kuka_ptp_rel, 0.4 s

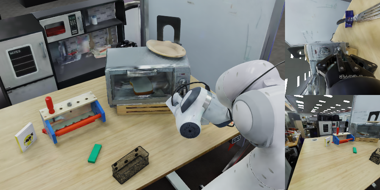R joints -13 -19 -13 -156 -145 146 62, 462 -261 121, 68 -66 -33, -23 23 -94, 10. Camera -163 508 915, 59 -50 -63, -65 -76 0

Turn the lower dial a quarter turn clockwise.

PTP_REL {A1 3.28, A2 -0.21, A3 -3.35, A4 -0.31, A5 -0.12, A6 -1.05, A7 19.86}
GRIP(11.1)
